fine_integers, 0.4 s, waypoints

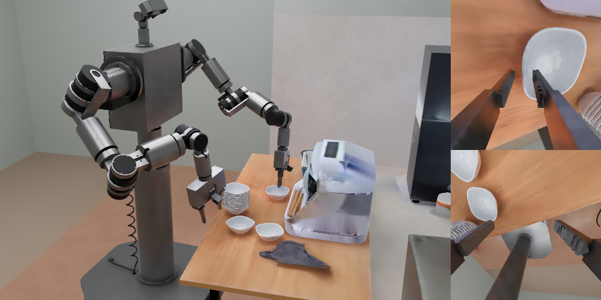R 383 -281 138, 5 23 -97, -33 -92 -23, 78. L 501 249 44, 2 -30 -95, 4 -95 30, 23. Camera 937 -1682 922, -32 88 -34, 94 34 0
38318,-28122,13842,-28658,4954,-187,7790,50090,24886,4373,28400,587,245,2295

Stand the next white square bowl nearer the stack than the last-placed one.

38320,-28124,13826,-28660,4959,-185,7775,50176,24927,6130,28400,587,245,2354
